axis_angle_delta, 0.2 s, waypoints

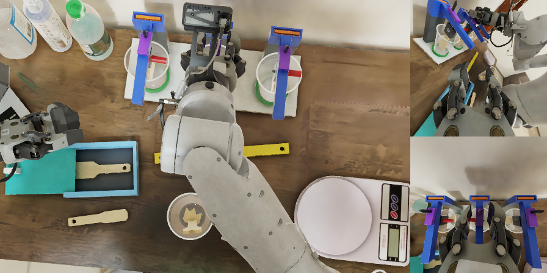R 523 21 192, 83 2 -56, 3 -100 0, 37. L 346 227 189, 39 -90 -18, -59 -39 70, 34. Camera 227 -1 1007, 16 2 -99, 14 -99 0

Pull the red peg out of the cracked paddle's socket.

right position: 0.0 0.1 -1.2; rotation: 0.45 0.88 -0.17 0.6; gripper: 3.6
left position: 0.0 0.0 0.0; gripper: 3.6
